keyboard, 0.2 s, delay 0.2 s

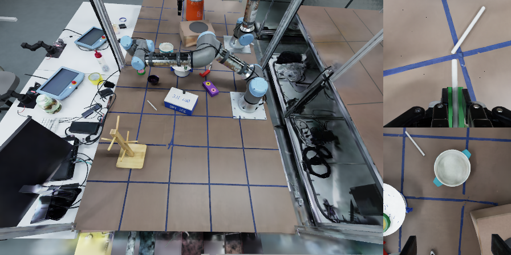R -57 666 1323, -6 100 -5, -5 4 100, 88. L -335 937 1066, 11 91 40, 96 0 -26, 20. Camera 1014, 5 88 47, 100 -5 0

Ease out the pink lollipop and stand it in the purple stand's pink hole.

R> a35 f26 s21 k4 q7 j3 L> x20
